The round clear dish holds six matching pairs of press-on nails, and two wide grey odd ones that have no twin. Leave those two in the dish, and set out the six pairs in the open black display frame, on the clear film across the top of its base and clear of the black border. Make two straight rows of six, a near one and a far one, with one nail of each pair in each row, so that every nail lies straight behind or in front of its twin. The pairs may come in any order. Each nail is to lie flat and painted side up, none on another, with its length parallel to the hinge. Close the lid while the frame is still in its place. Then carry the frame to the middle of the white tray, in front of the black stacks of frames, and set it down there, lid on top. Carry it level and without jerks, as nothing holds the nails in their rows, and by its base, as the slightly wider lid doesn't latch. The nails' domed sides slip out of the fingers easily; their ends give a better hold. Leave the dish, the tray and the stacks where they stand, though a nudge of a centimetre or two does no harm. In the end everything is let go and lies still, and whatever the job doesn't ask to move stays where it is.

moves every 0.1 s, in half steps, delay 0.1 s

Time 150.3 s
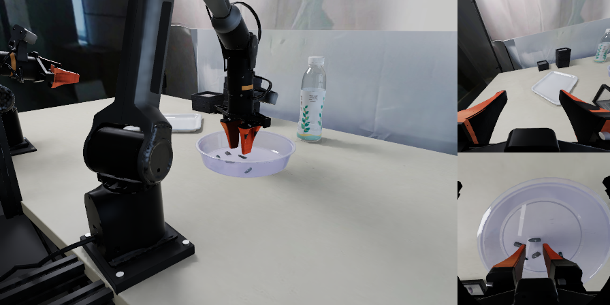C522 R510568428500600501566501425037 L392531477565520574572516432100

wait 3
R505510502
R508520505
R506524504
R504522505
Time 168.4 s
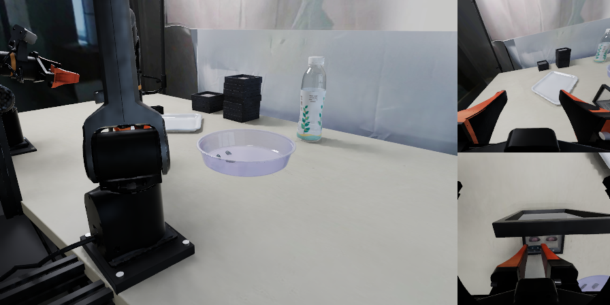C522 R445569432498600501573501569029 L392531477565520574572516432100

R504516499
R504514499
R504514499
R502514499
R502512499
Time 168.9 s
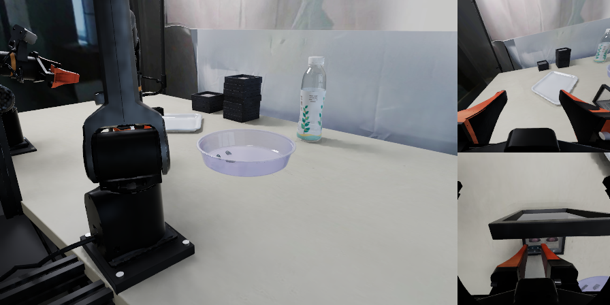C522 R445570432498600501573501569029 L392531477565520574572516432100

R502508499
R502504499
hold
hold
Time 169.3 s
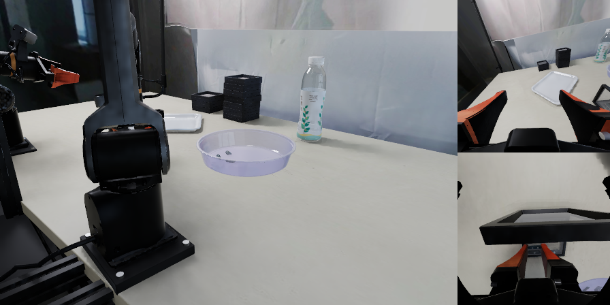C522 R445571432498600500573501569029 L392531477565520574572516432100

R499500498500500500507
R499500498500500500507
R500500500500500500505
hold
hold
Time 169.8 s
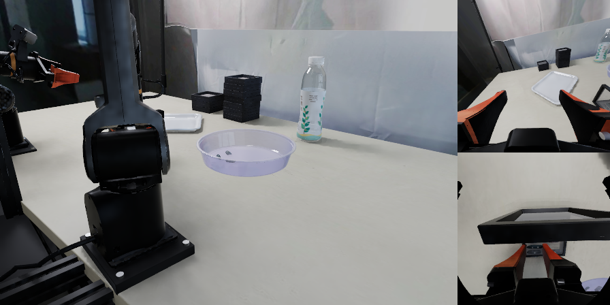C522 R445571431498600500573501569035 L392531477565520574572516432100

hold
R503474497
R508452493
R515434490500520500500
R521428488500542500500
R539436489500566500506
R551444489499578503506
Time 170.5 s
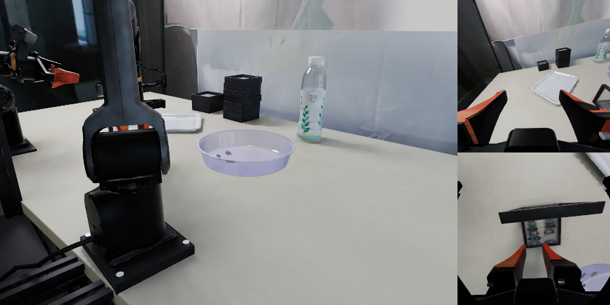C522 R447563430498600501580500560036 L392531477565520574572516432100

R565462492499582503500
R572474492498582501500
R574486491498584501500
R575492488496584501500
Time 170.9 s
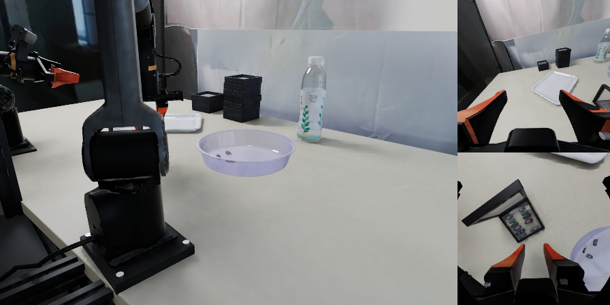C522 R457558430498600503598501519040 L392531477565520574572516432100

R575494488496584501500
R575494488496582501500
R573492489498582501500
R573492489498582501500
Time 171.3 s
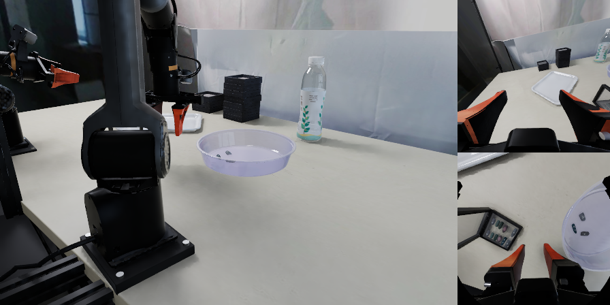C522 R471558429499600503595502468040 L392531477565520574572516432100

R575492488499584503500
R575492488499584503500
R573494489497584503500
R571496490497582503500
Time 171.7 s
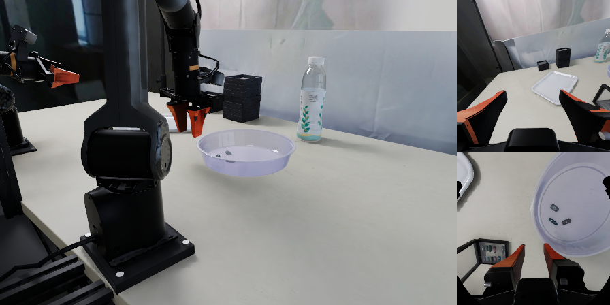C522 R482558428499600503574502433040 L392531477565520574572516432100

R566510494496582501500
R562524495496582501500
R548540497498568501500
R536548499500554500500
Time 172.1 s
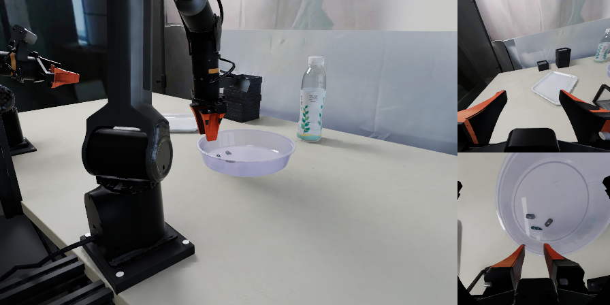C522 R492560426499600501538501407040 L392531477565520574572516432100

R522546502502530499500
R515540499500514500500
R510524498
R506512498
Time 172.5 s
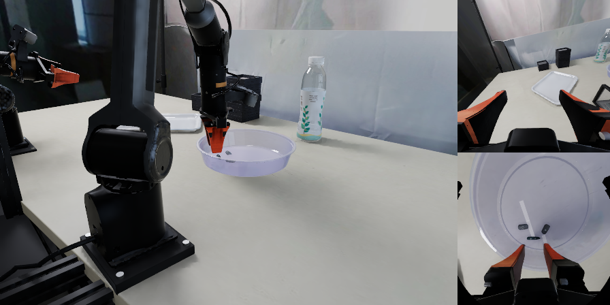C522 R495567426500600501521501402040 L392531477565520574572516432100

R505504496
R505502496
R505502496
R505502496
R503502497
